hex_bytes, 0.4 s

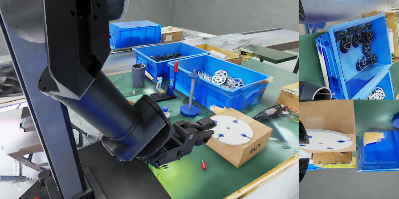R 198 396 500, 79 21 58, 20 -98 10, 22. L -216 266 1174, 77 61 20, 22 3 -97, 92. Camera 523, 0 50 86, 100 0 0

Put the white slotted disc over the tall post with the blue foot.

7FC6AC7A26067C37B6C2B800800800800800800000
